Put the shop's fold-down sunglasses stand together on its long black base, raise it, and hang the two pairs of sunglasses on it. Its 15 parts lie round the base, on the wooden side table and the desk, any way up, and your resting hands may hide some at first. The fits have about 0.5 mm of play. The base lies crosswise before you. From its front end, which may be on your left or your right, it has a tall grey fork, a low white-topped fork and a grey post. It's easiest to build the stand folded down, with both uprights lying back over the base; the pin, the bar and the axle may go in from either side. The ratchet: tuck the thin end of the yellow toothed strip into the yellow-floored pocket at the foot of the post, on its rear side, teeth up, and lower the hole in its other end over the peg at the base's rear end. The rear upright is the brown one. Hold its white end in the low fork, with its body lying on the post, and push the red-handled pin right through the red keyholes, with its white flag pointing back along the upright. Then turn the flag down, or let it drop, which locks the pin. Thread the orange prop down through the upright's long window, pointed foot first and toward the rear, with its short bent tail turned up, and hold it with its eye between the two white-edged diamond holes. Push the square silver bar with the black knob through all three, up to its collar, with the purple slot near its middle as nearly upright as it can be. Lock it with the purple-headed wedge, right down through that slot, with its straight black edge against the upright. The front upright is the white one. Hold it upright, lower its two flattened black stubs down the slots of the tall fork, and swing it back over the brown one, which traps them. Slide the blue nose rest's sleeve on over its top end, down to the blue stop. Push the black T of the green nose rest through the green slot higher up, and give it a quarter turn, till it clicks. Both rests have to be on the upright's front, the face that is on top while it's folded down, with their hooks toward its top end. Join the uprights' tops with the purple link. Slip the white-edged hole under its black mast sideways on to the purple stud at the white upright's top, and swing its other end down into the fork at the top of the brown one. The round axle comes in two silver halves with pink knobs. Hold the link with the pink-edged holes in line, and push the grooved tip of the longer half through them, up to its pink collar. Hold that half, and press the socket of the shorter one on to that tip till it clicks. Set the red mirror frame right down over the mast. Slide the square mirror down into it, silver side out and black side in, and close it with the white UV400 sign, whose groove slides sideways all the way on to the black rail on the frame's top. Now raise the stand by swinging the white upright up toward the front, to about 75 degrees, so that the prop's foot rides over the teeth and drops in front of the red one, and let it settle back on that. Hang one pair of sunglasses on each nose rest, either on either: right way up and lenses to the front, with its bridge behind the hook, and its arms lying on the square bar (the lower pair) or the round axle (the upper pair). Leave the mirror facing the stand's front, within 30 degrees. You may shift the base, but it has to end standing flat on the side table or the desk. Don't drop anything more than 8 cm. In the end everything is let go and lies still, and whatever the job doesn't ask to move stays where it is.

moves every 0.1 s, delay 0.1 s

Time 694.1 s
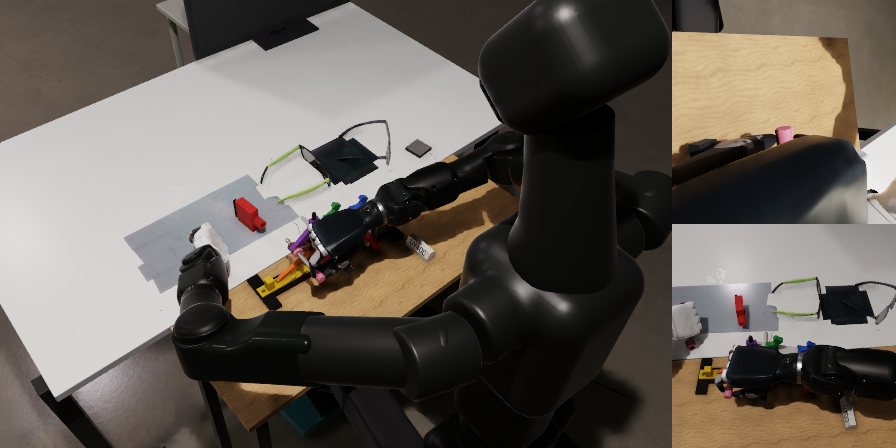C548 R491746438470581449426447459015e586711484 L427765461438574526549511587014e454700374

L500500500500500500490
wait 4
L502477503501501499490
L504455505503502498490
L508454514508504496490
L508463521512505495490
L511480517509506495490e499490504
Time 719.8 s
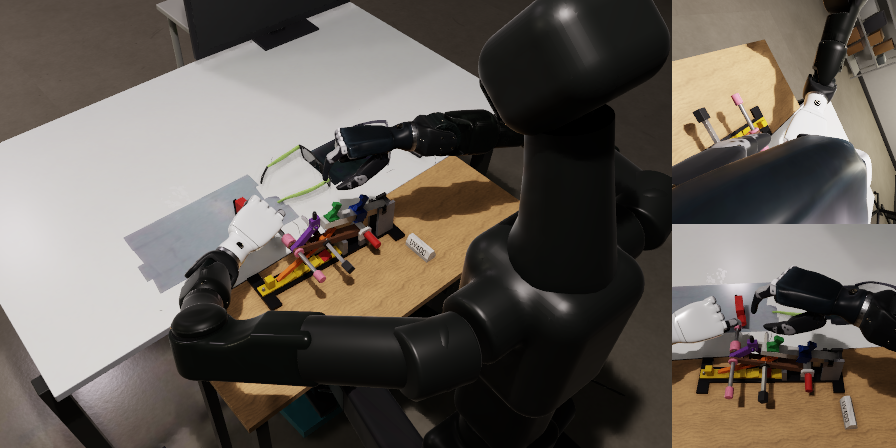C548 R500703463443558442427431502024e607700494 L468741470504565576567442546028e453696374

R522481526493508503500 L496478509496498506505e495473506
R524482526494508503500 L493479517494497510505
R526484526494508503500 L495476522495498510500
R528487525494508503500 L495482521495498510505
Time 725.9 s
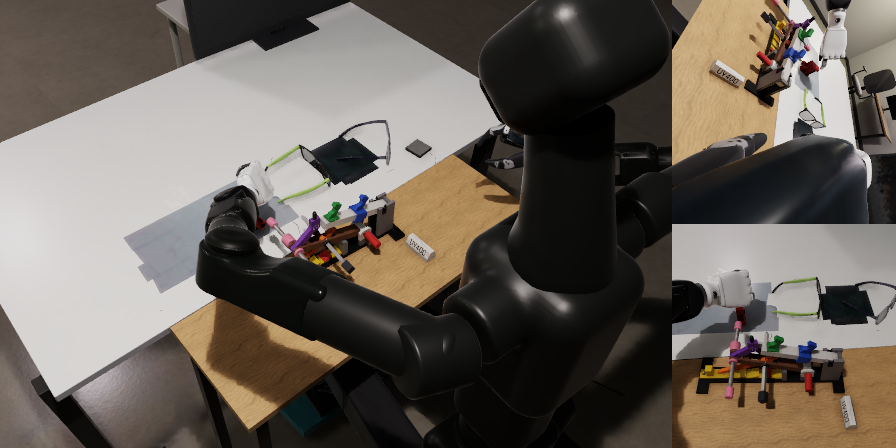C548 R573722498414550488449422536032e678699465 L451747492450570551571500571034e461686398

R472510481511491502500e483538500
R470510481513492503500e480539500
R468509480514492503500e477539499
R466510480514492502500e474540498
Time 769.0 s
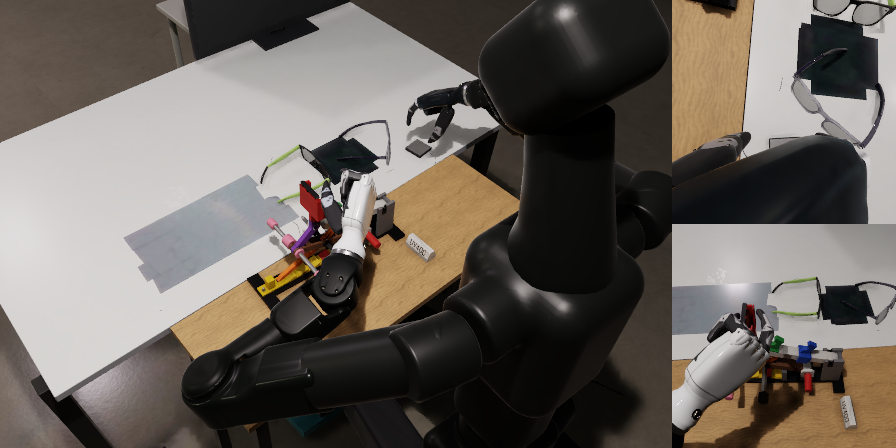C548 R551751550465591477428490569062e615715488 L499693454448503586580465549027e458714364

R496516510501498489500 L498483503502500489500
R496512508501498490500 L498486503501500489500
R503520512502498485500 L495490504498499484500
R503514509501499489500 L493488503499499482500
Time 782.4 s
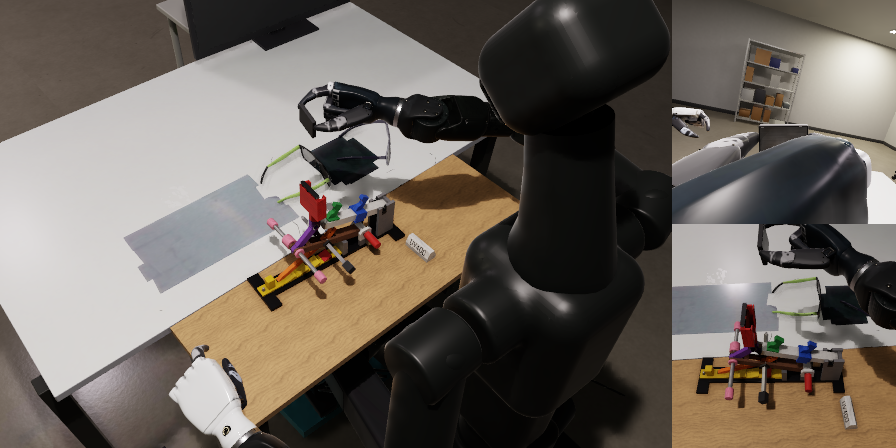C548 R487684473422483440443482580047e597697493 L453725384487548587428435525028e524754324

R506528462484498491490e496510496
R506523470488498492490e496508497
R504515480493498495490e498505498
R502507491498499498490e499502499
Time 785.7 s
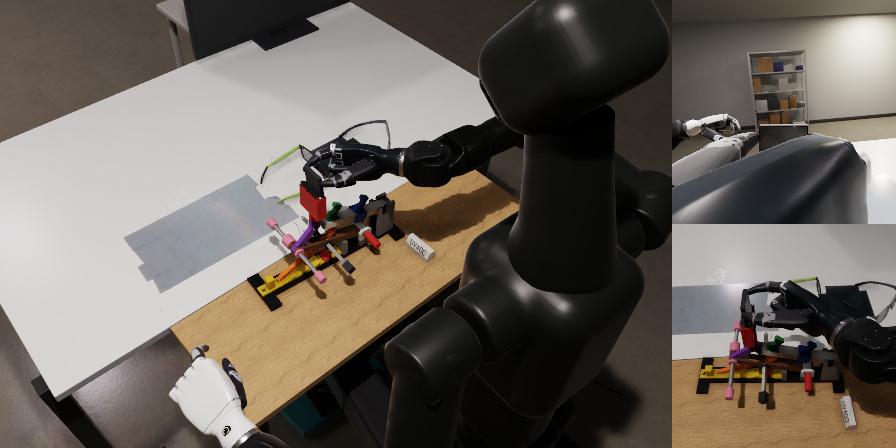C548 R489702461422481441439504579047e596696493 L453725384487548587428435525028e524754324

R500503500
R499503500
R497501499
R497501499
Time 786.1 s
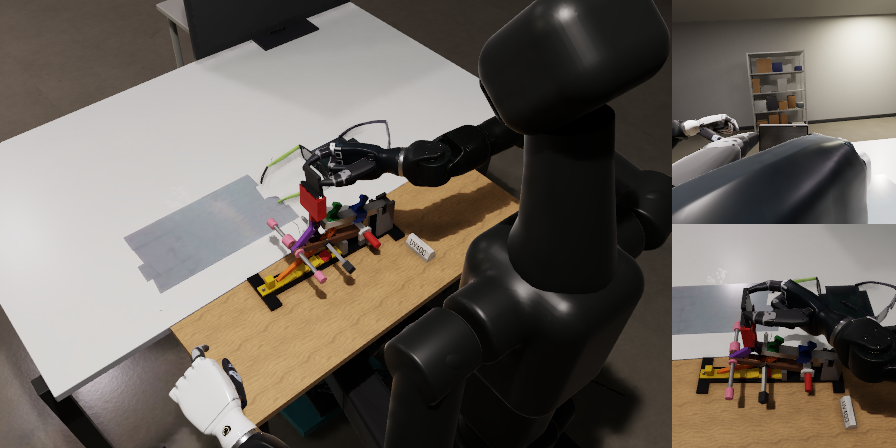C548 R489703462421482442440504580047e596696493 L453725384487548587428435525028e524754324

R497501498
R499503498500499502490
R500504497500499504490
R502506498499499504490
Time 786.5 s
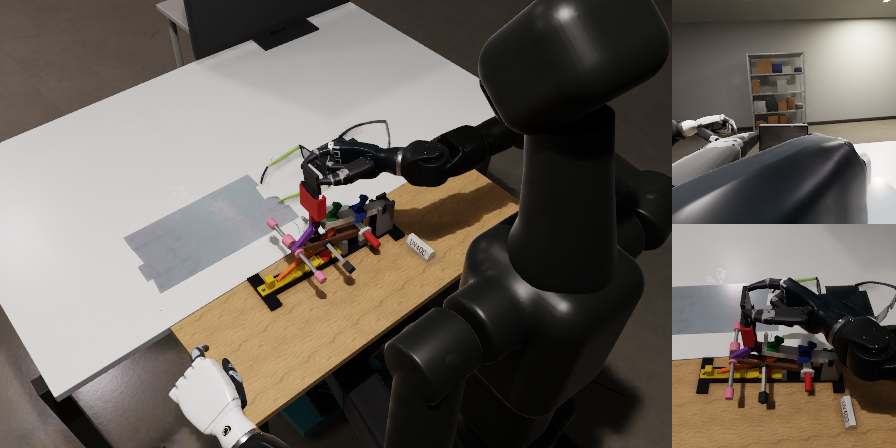C548 R488702462422479441440501580047e595697493 L453725384487548587428435525028e524754324

R503508498498499504490
R502506498
R500505498
R500502498
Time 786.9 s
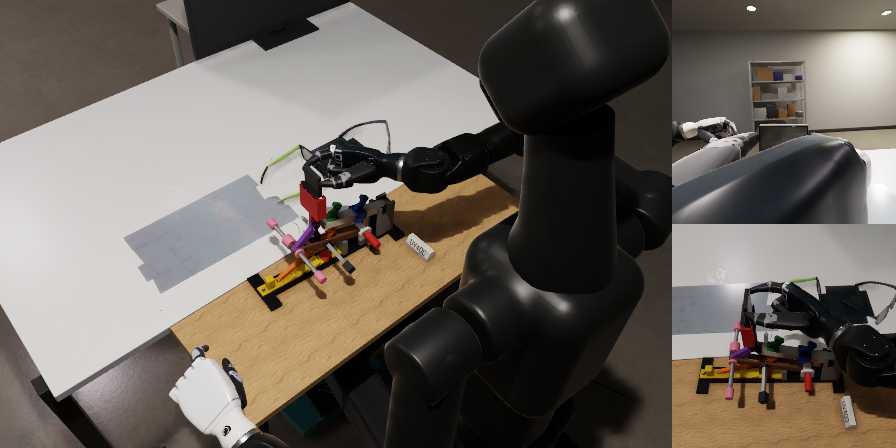C548 R489704462423475442440501580047e596700492 L453725384487548587428435525028e524754324

R500501497
R500501497
R500500498
hold
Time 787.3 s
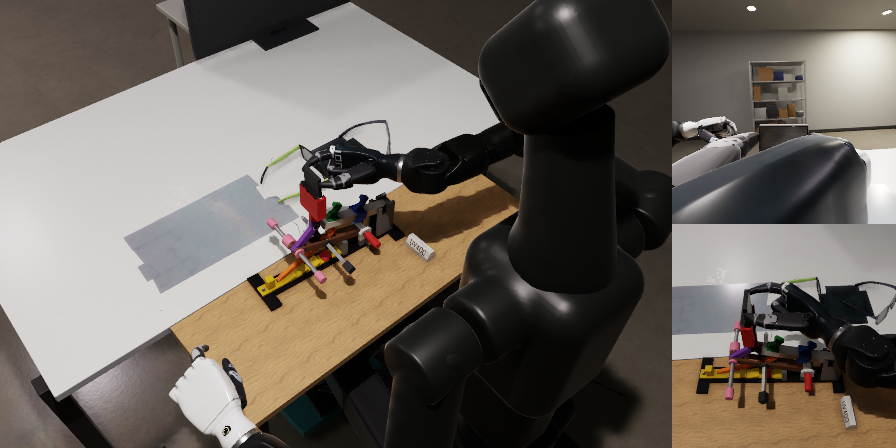C548 R489704462423475441439501579047e596701492 L453725384487548587428435525029e524754324

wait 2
R501502500500500502490
R502504499500500504490
R501507500499500503490
R501508500
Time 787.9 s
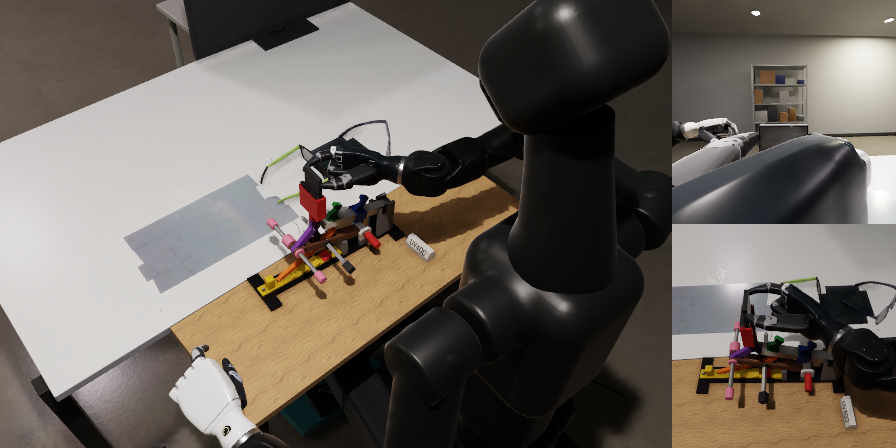C548 R489705461424472441439498579047e597703491 L453725384487548587428435525029e524754324

R500508500
R500508500
R500506500
R500506500
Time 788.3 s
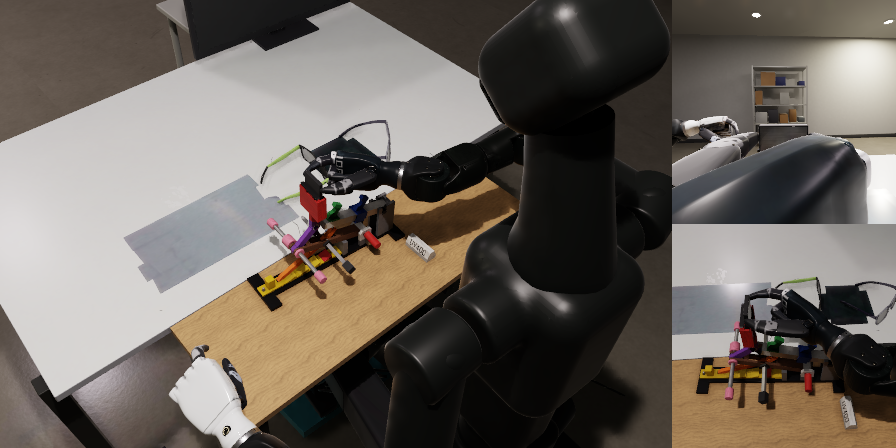C548 R489707461424472441439498579047e597705491 L453725384487548587428435525029e524754324

R500507501
R500506501
R500506501
R500506500
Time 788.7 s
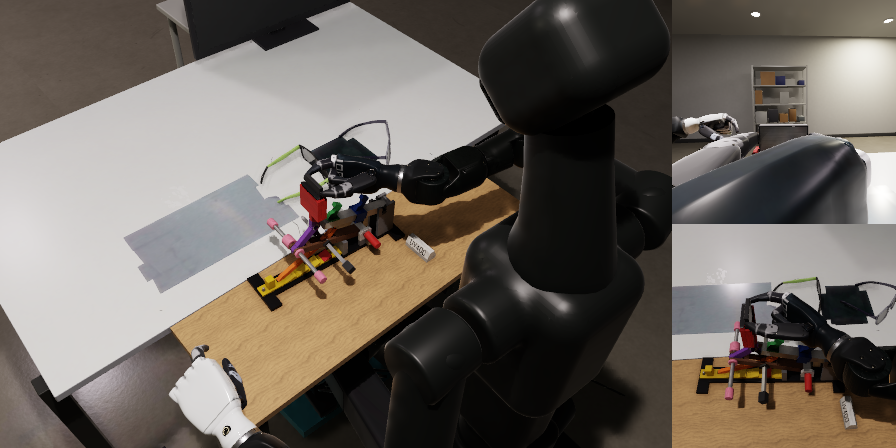C548 R489709461424472441439498579047e597706490 L453725384487548587428435525029e524754324

R500506500e501509497
R500504500e501507497
R500503501
R500502500
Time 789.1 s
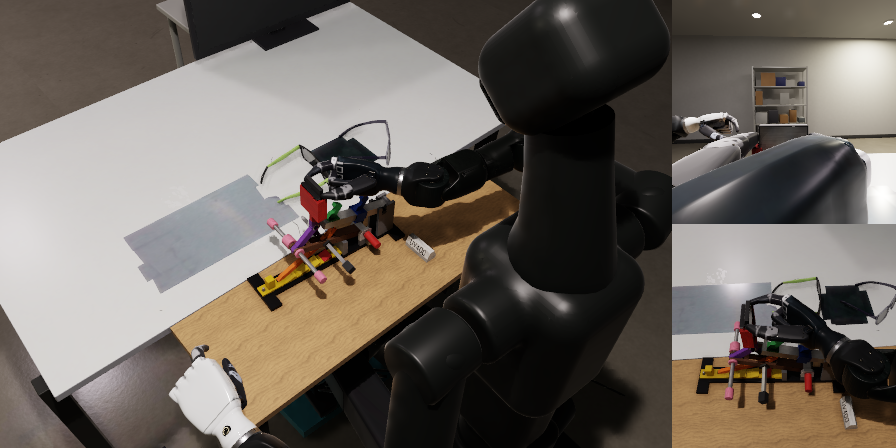C548 R490710461425471441439498579047e598708490 L453725384487548587428435525029e524754324

hold
hold
hold
R500501501500500500504
hold
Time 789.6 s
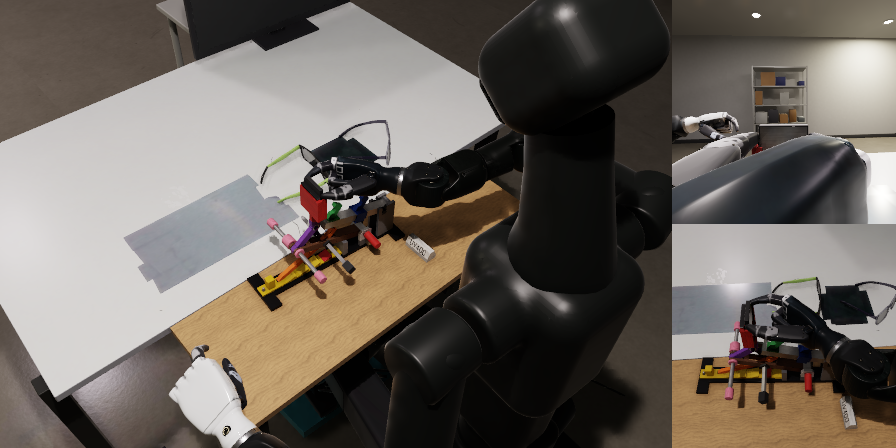C548 R490710461425471441439498579047e598708489 L453725384487548587428435525029e524754324

hold
hold
hold
R500498500500500501514
R500496501500500501508
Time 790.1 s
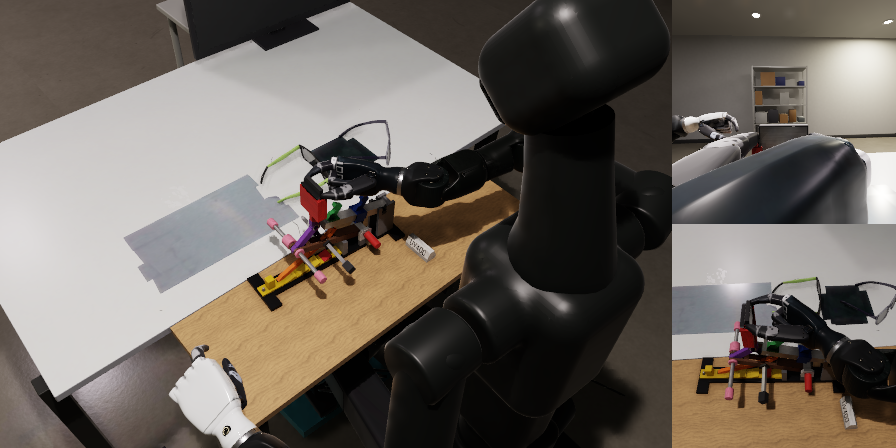C548 R490710461425471441439498579047e598708489 L453725384487548587428435525029e524754324

R500497501499500500511
R500498501499500500513
R500498501500500500507
hold
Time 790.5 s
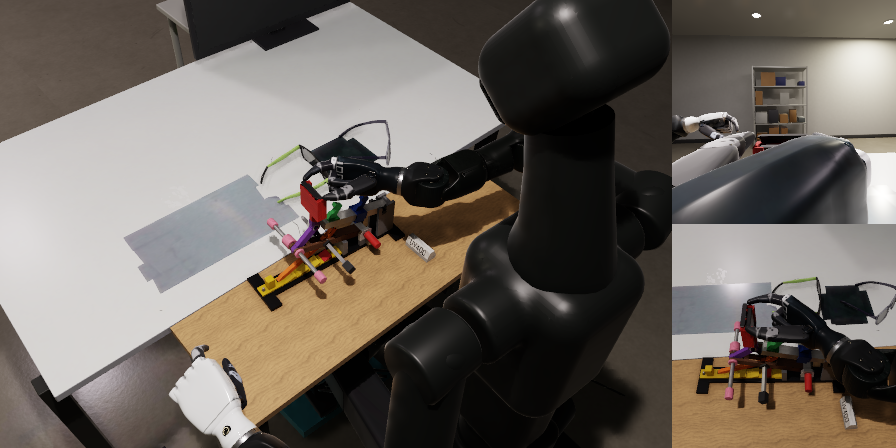C548 R490710461425471441439498579055e598708490 L453725384487548587428435525029e524754324

R500498500
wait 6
R505489504
R510478509
R513471508504499502500
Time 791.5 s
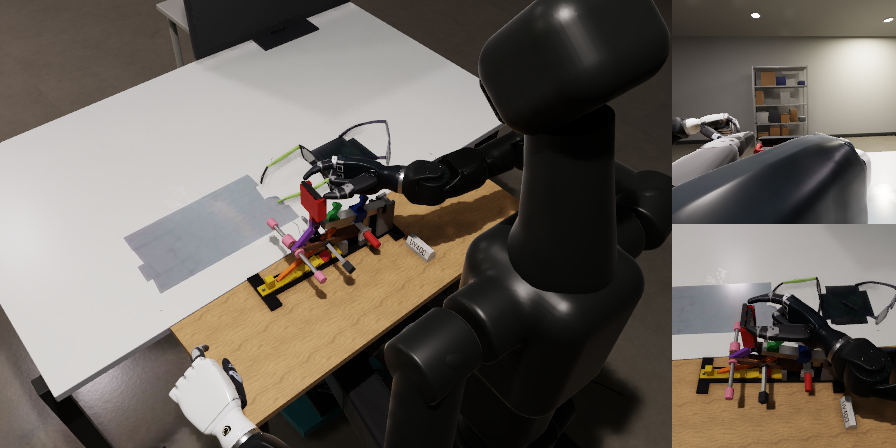C548 R491707462425471441438500579055e599705491 L453725384487548587428435525029e524754324

R514471505507497503500
R512480495512494503500
R511487488516493503500
R510492484517492503496
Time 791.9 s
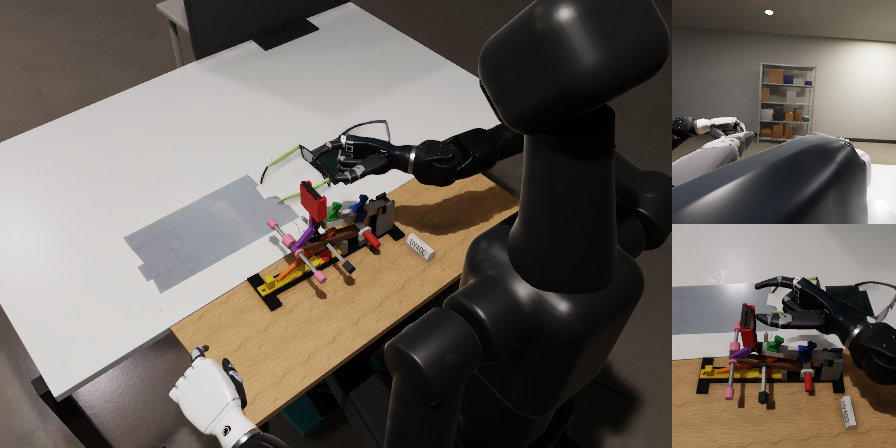C548 R496698461430477433434486574055e603698494 L453725384487548587428435525029e524754324

R510495483517491503500
R511497485517491503500
R512499485517491503500
R512501485517491502500
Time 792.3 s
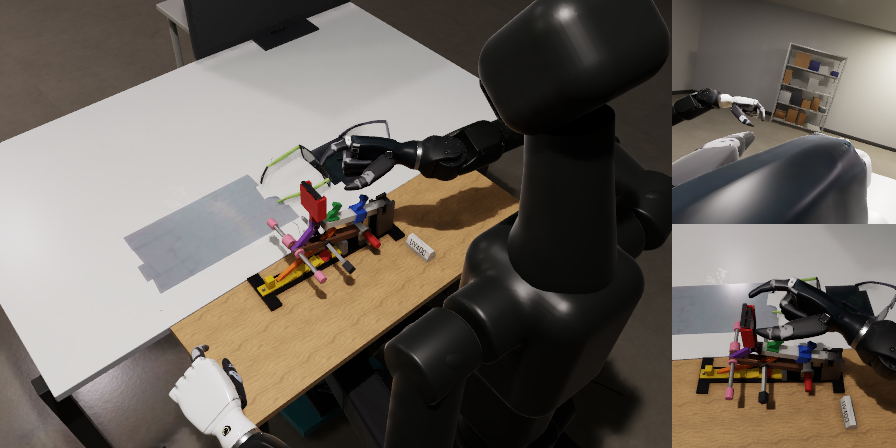C548 R500698455440493421426467559055e605693495 L453725384487548587428435525029e524754324

R512503485516491502500
R513505486517491501500
R514508487517491501500
R514510489517491501495
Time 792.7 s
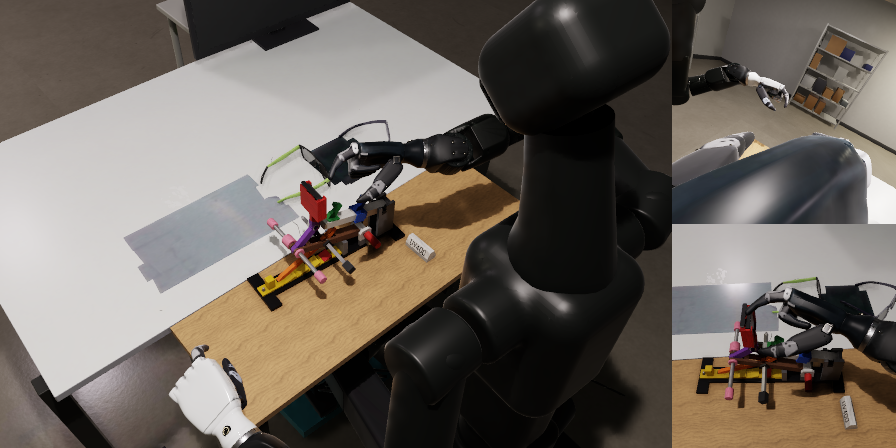C548 R505701449450512414421453540055e606689497 L453725384487548587428435525029e524754324

R514512490517491500495
R515514492517492500494
R515515493517492500500
R516518494517491499500
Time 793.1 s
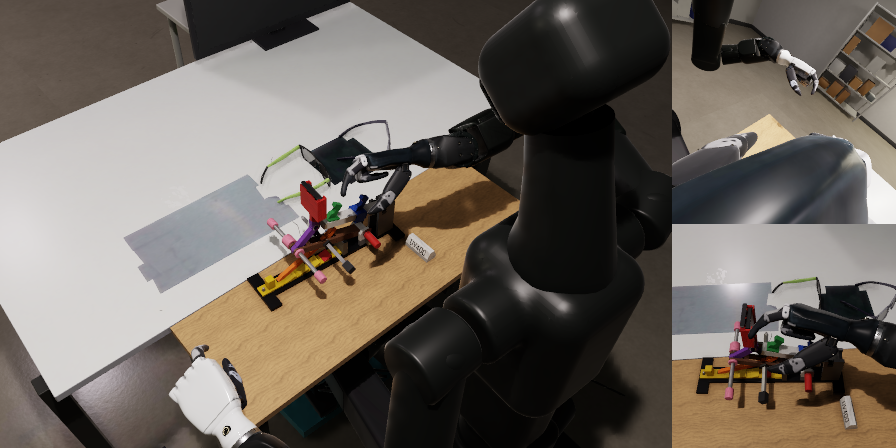C548 R510707446460533415418446518048e608684497 L453725384487548587428435525029e524754324

R516519495517491498500
R517520498517492498500
R517521499517492498500
R517523501516492498495
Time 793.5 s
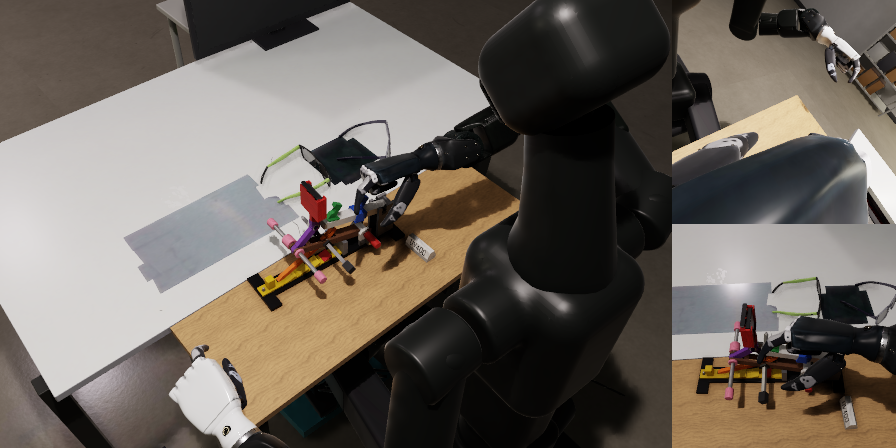C548 R516716445470555422415447495048e609681498 L453725384487548587428435525029e524754324

R517523503516492498495
R518525505517492497500
R518525507518493497500
R519525509517493497500
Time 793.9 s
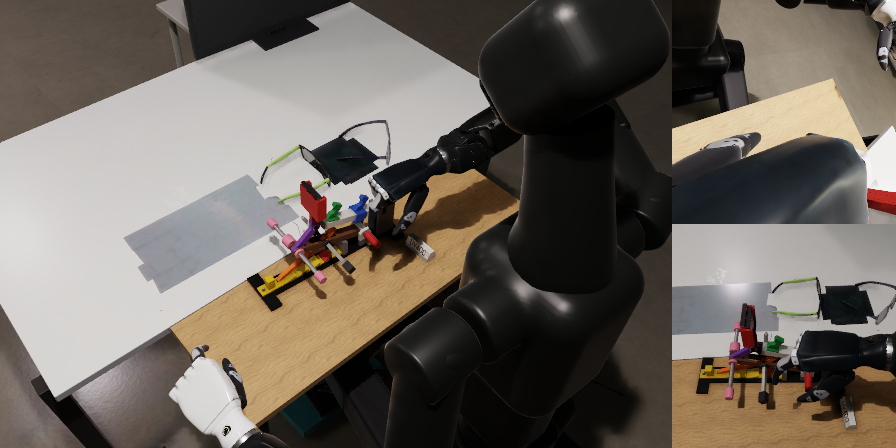C548 R524727448481575437416455471043e611677498 L453725384487548587428435525029e524754324

R519525510517493496500
R519526514517494496500
R519525514517493496500
R519526517517493495500
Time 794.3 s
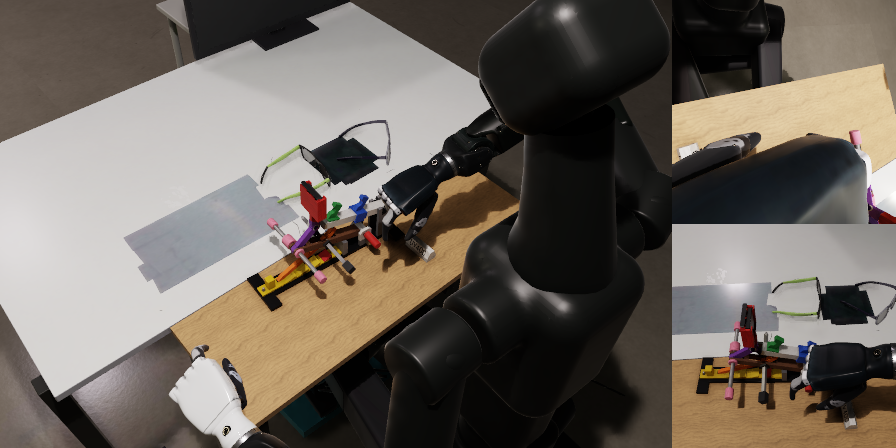C548 R531737454491589456417468454043e612675498 L453725384487548587428435525029e524754324

R519525518517494495500
R519524519517494496500
R519524521517494496500
R518521521516495496500
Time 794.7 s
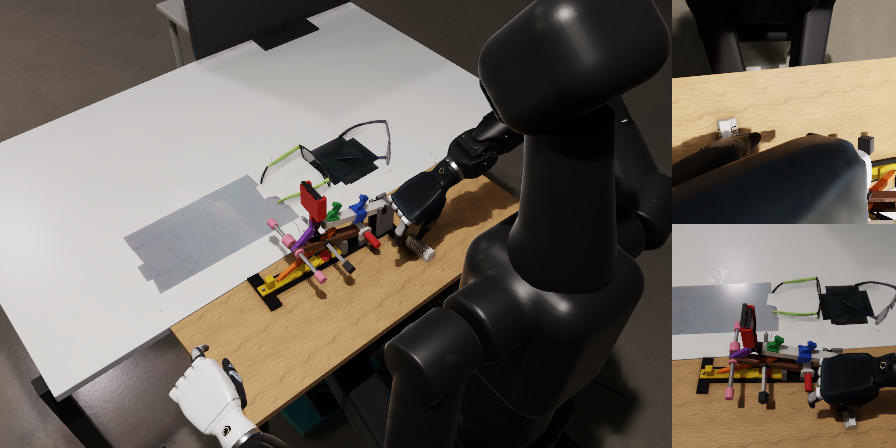C548 R538746461498597475420483442043e613673498 L453725384487548587428435525029e524754324

R515517519513496496500
R512514516511496497500
R507509509507497498500
R507507507505498498500
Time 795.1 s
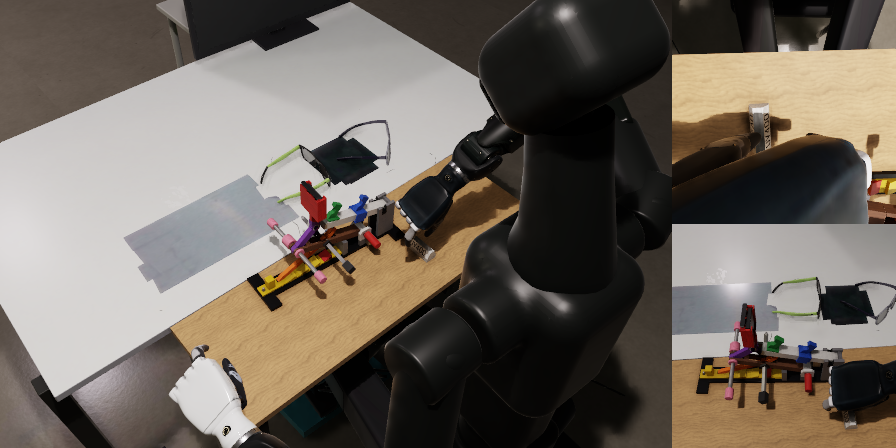C548 R542751466503599490423496436043e614672498 L453725384487548587428435525029e524754324

R506506509506498498500
R507507509506498498500
R505505508505499499500
R505505507504499499500
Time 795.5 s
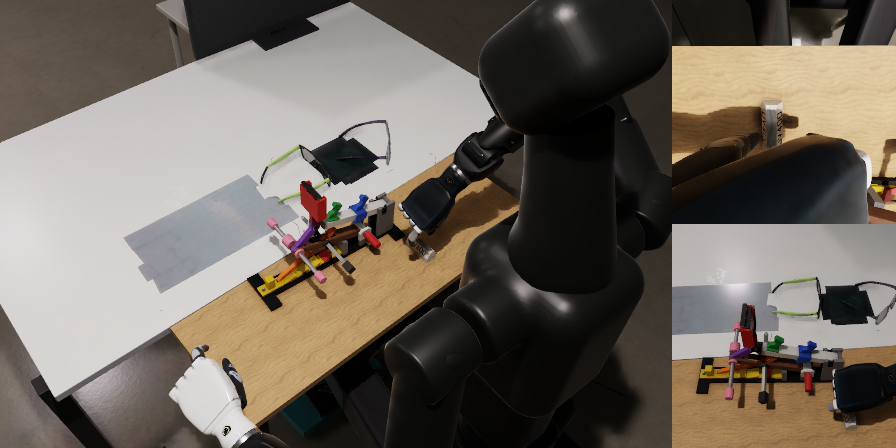C548 R544754470505600498425502434043e614672498 L453725384487548587428435525029e524754324

R505505506504499499500
R505505506504499499500
R505505506504498499500
R504504504
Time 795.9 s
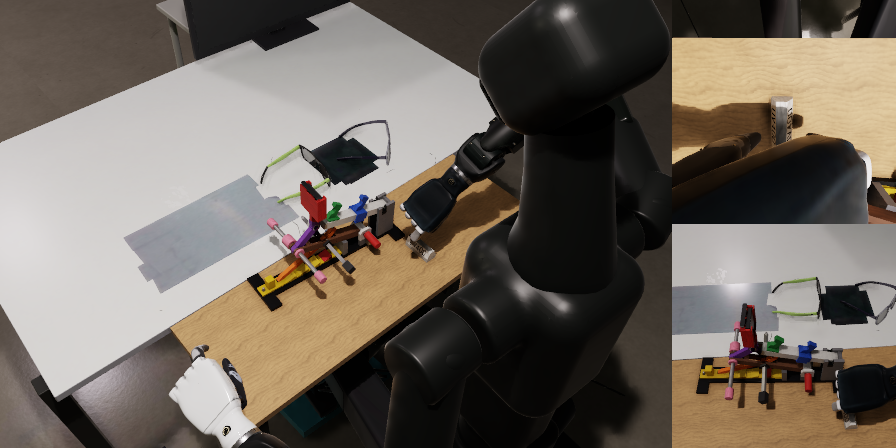C548 R545755472505600502426505433043e614672498 L453725384487548587428435525029e524754324

R503502501
R502501501
R502501501
R502501501
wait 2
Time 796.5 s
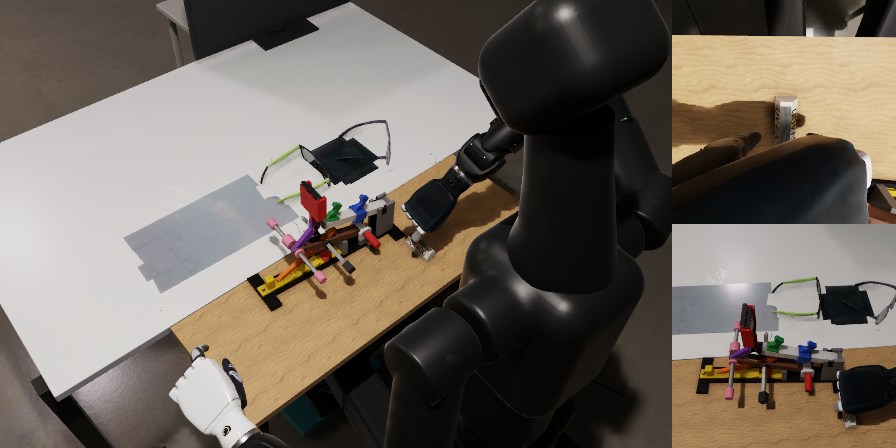C548 R546755472505600503426506433043e614672498 L453725384487548587428435525029e524754324

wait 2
R500505499
R499508498499500500500
R499510498498501501500
R500512498
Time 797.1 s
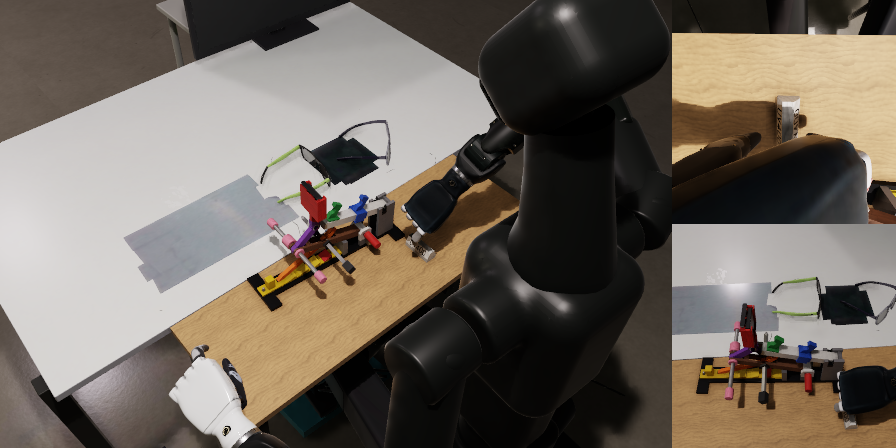C548 R546757472505600503426506433043e614673498 L453725384487548587428435525029e524754324

R500511499
R499510499498501501500
R499507498
R500508499
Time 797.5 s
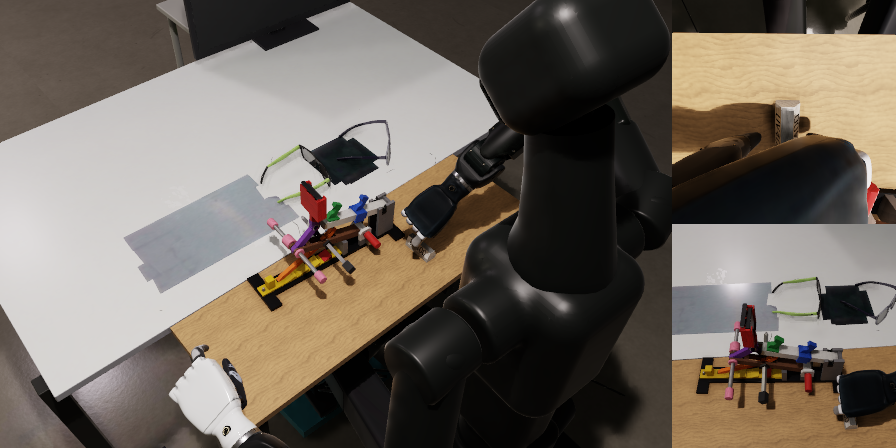C548 R546760472505600502426505433043e614676498 L453725384487548587428435525029e524754324

R499508499
R498507499499501501500
R499504498
R499502499
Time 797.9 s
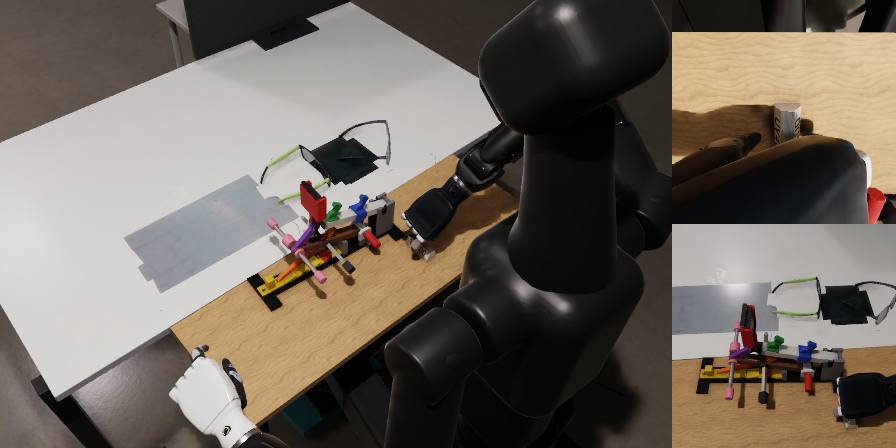C548 R546763472504600501425504434043e614678498 L453725384487548587428435525029e524754324

R499501499
hold
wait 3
R499500500500500500460
R499500500500500500460
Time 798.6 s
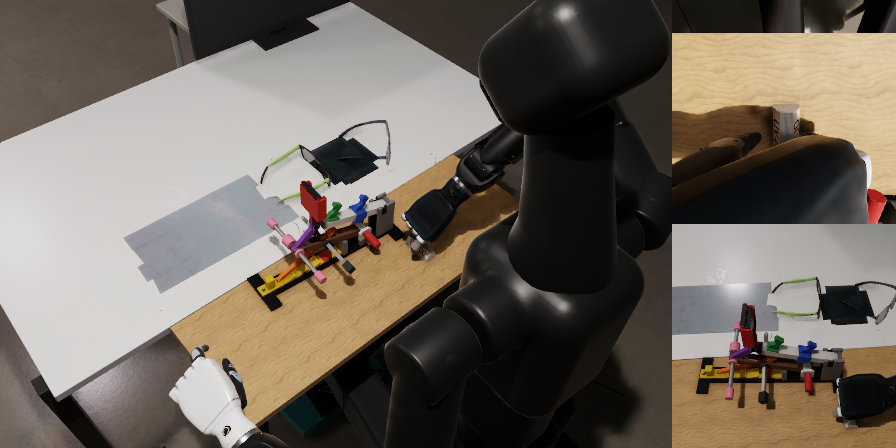C548 R546763472504600501425503434017e614678498 L453725384487548587428435525029e524754324

R500500500500500500487
R500500500500500500487
R500500500500500500487
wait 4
R499479497497501494490
R499459495494501488490
R488443497494501493490
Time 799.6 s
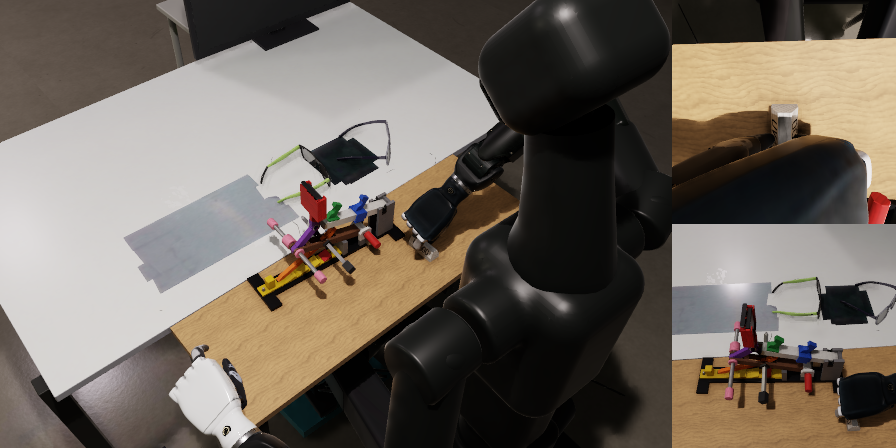C548 R548758470514599494424507435017e613673498 L453725384487548587428435525029e524754324

R480438499494502499490
R480440497493503502490
R481442496493503504490e499462493
R482443494493503505490e502465492
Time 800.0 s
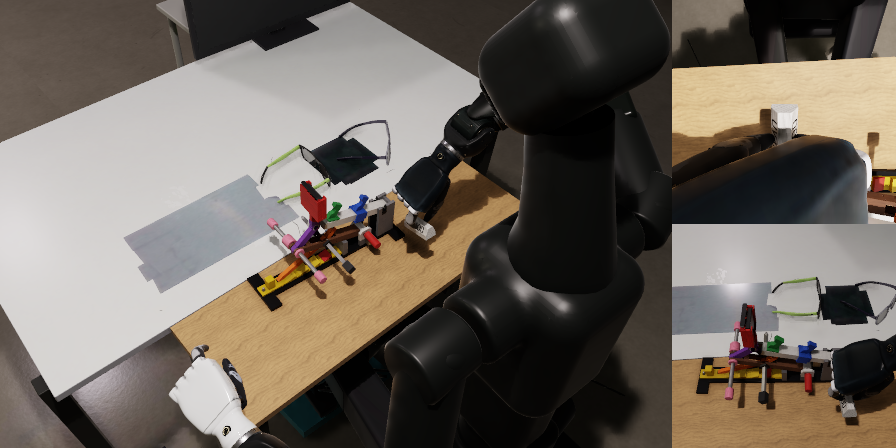C548 R540734466513597479421498439017e611658496 L453725384487548587428435525029e524754324

R482442492492503506490
R483443491492502507490
R485444491492502508490
R487443490492501509490
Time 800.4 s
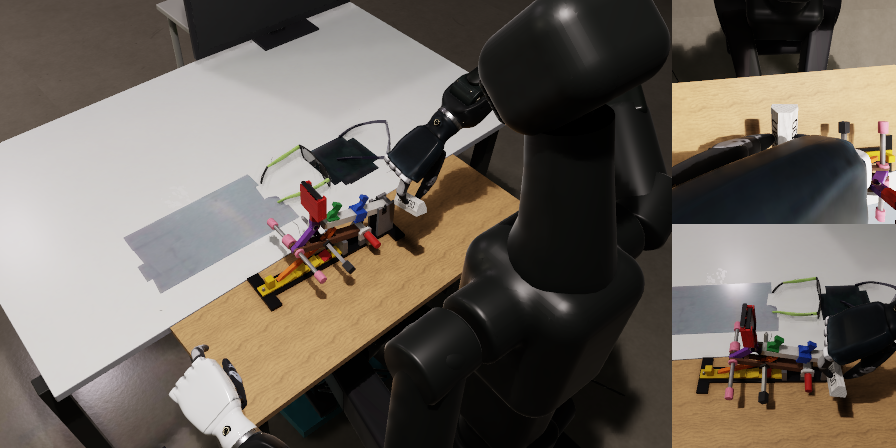C548 R534715462505594467419485443017e613649494 L453725384487548587428435525029e524754324

R489443489492501509490
R491443489492500509490
R492443489493500509490e512492497
R493443488493500509490e512497499
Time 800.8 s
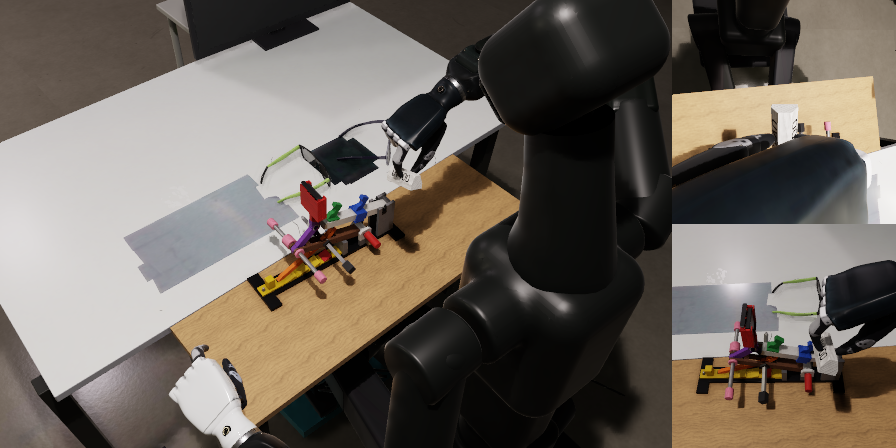C548 R530690456493589454422467447017e617644492 L453725384487548587428435525029e524754324

R495444487492499510490
R497446487492499509490
R498446485492498509490
R494447481494498508490
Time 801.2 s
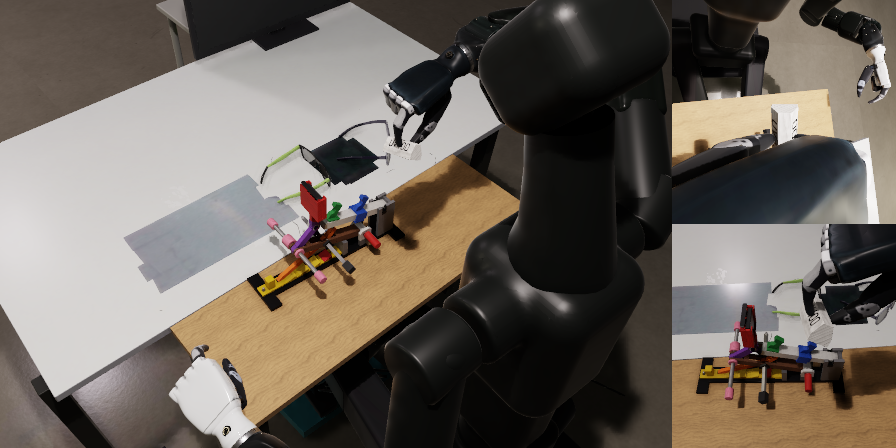C548 R528669450484581443427451452017e618642491 L453725384487548587428435525029e524754324

R489450478495498507490
R480477480502500501490e476497499
R474504482508501496490e465502501
R474518483507500494490
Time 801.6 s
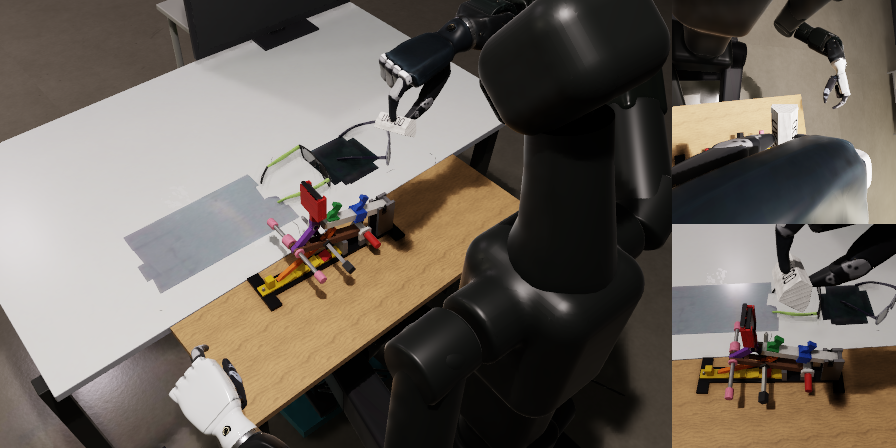C548 R520662444482582446426452452017e612639490 L453725384487548587428435525029e524754324

R477526487508500493490
R479530491510500493490
R481531492511500493490
R483532493511500493490e470503495
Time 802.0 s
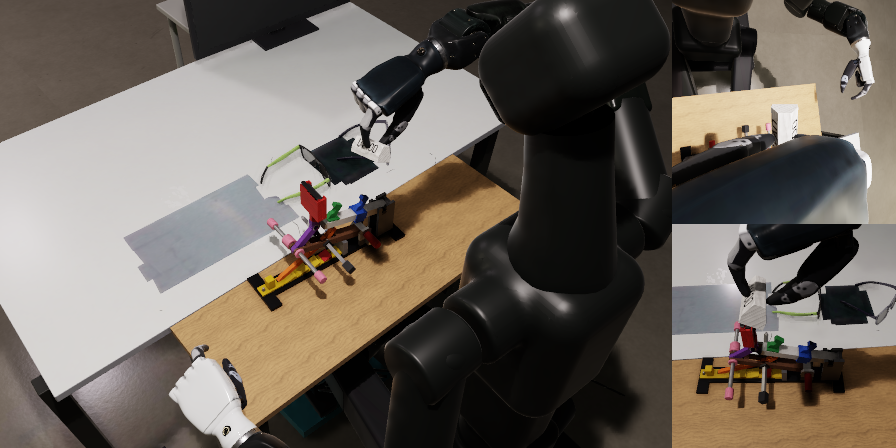C548 R512672442488589456422464449017e601640489 L453725384487548587428435525029e524754324

R484534493512500494490e471504495
R486532493511499495490
R488534495512499494490
R488536497513499494490
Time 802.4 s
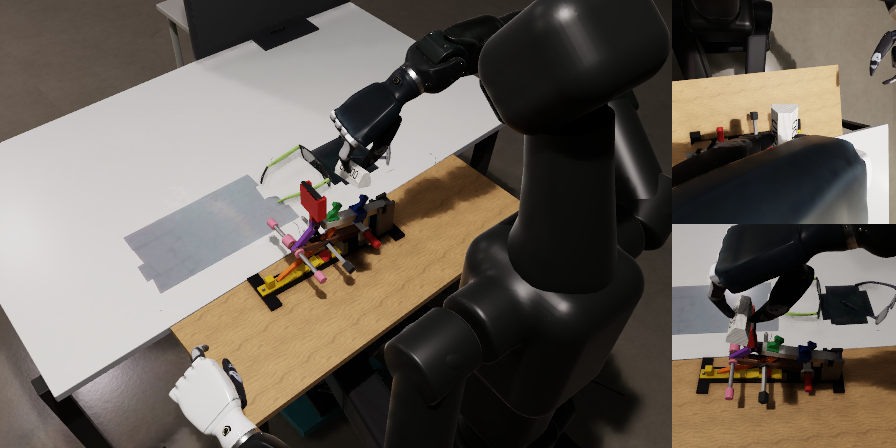C548 R506685443493596472419478445017e591640486 L453725384487548587428435525029e524754324

R490530496511499495490
R492528497512499496490
R493526499513498497490
R495524499511498496490
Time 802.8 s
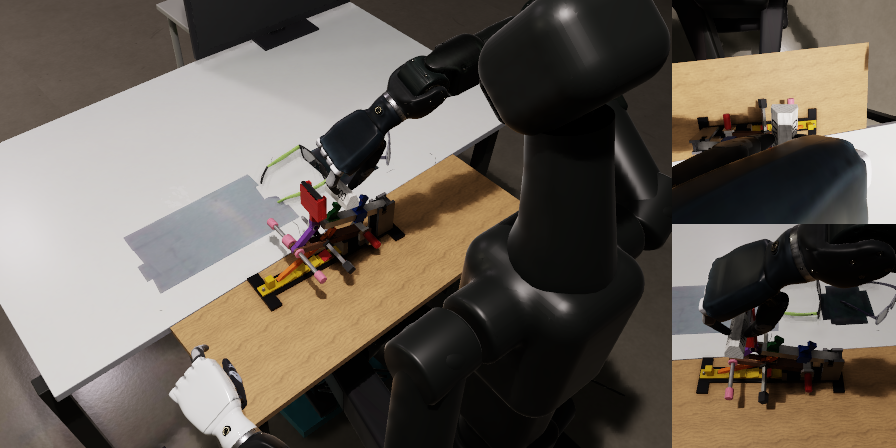C548 R502697444498600490419493442017e582640483 L453725384487548587428435525029e524754324

R497516497507498497490
R496512500504499498490
R495510503503500499490
R495509505
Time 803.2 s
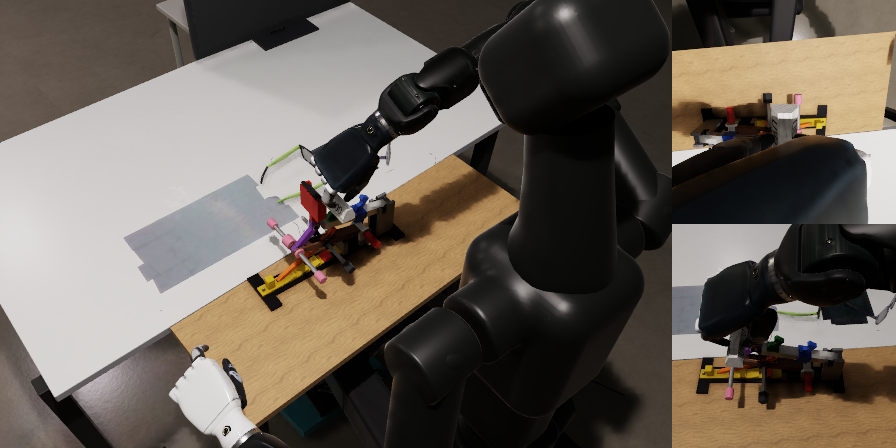C548 R501701444501600496420498441017e578641481 L453725384487548587428435525029e524754324

R496508504502500499490
R497508504
R497507503502499500490
R497507503
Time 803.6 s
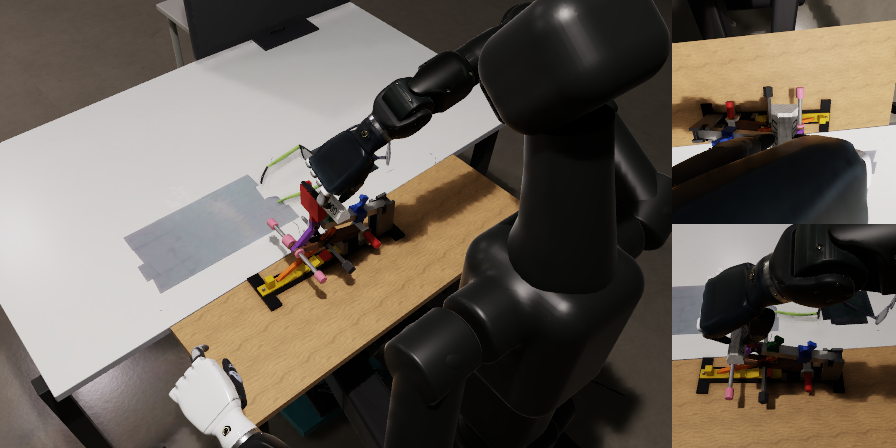C548 R499704446501600499419500441017e577642480 L453725384487548587428435525029e524754324

R497507502501499499490
R499505501
R500503500
hold
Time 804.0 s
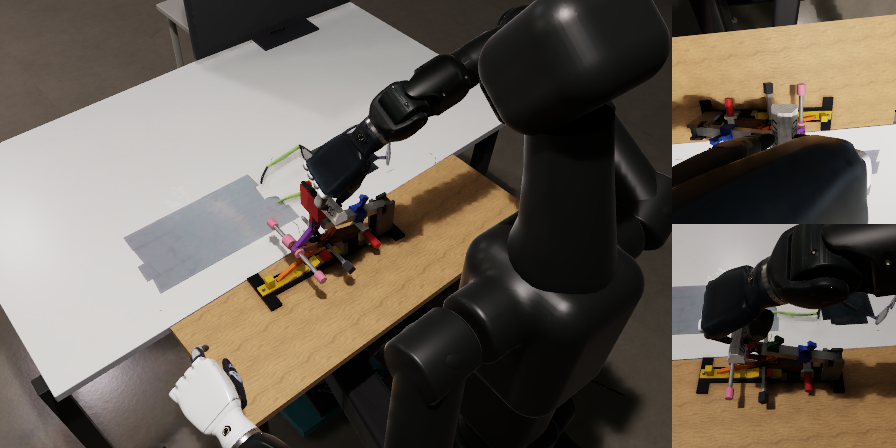C548 R498706446501600500419501441017e576643480 L453725384487548587428435525030e524754324

hold
hold
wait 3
R500501501501500501490
R499501501503500501490
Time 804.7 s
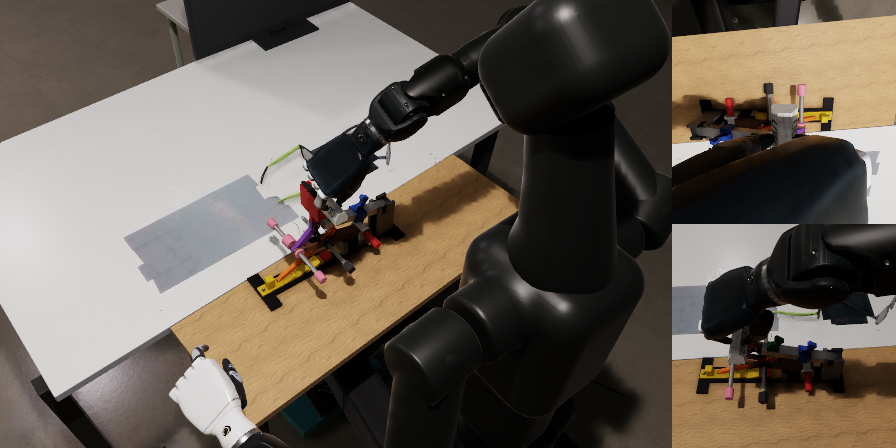C548 R498706447501600501420501441017e576643480 L453725384487548587428435525030e524754324

R499501501503500501490
R498501502503499502490
R497502503
R497502503
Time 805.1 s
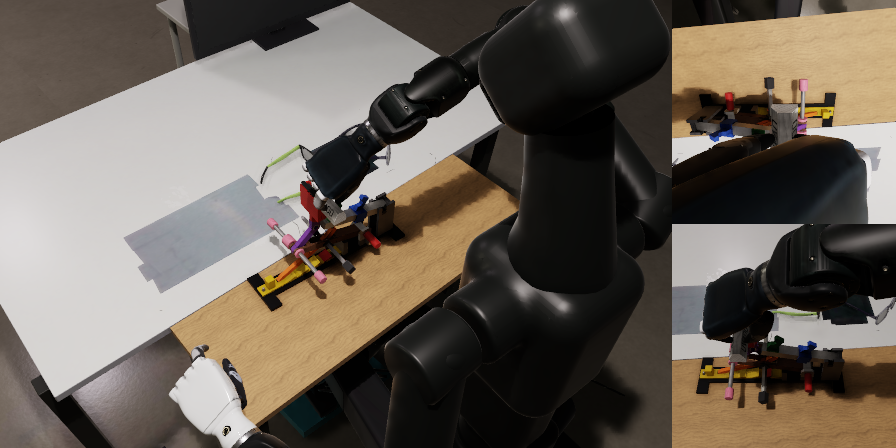C548 R497707448499600504420502440017e575643480 L453725384487548587428435525030e524754324

R499503501
R500502500
R500502499
R500502499
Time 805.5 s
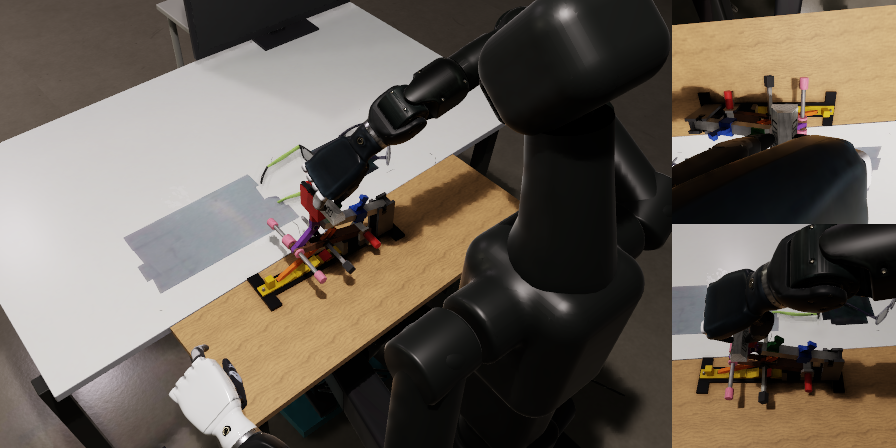C548 R497707448499600504420502440017e575644480 L453725384487548587428435525030e524754324

hold
hold
hold
hold
R499500501
